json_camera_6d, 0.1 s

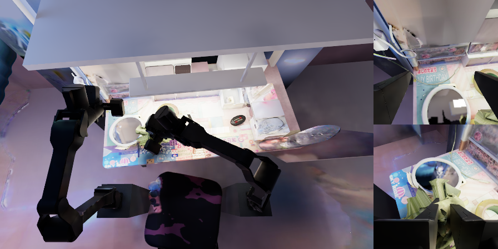R -151 24 786, -72 0 70, 36 -85 38, 7. L -313 -93 721, 1 -46 89, 100 3 0, 86. Camera 902, 1 -38 -92
{"right": {"position": [-0.151, 0.024, 0.786], "rotation": [-0.596, -0.521, -0.611, 0.360, -0.854, 0.376], "gripper": 0.007}, "left": {"position": [-0.313, -0.093, 0.721], "rotation": [0.031, -0.890, -0.456, 0.999, 0.033, 0.004], "gripper": 0.086}}

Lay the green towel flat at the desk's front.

{"right": {"position": [-0.145, 0.027, 0.793], "rotation": [-0.609, -0.519, -0.600, 0.359, -0.855, 0.374], "gripper": 0.000}, "left": {"position": [-0.313, -0.093, 0.721], "rotation": [0.030, -0.889, -0.458, 0.999, 0.032, 0.004], "gripper": 0.086}}
